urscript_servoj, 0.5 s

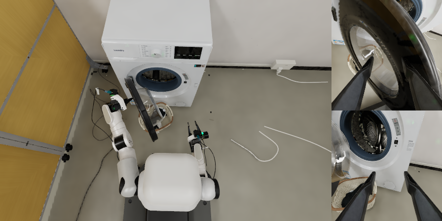R joints 10 -5 3 5 3 9 -1, 353 -140 524, 97 24 -6, 25 -97 7, 41. L joints -63 21 21 59 -29 -17 77, 439 247 670, 70 -42 -58, -8 -85 52, 41. Camera 61 9 1528, 35 2 -94, 5 -100 0
servoj([0.1688, -0.0817, 0.0525, 0.0847, 0.0569, 0.1648, -0.0178]) # right
rq_move(0) # right
servoj([-1.1078, 0.3650, 0.3742, 1.0231, -0.5120, -0.3013, 1.3364]) # left
rq_move(4) # left

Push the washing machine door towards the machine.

servoj([-1.1002, 0.3184, 0.3683, 1.0057, -0.5281, -0.3465, 1.3292]) # left
rq_move(0) # left
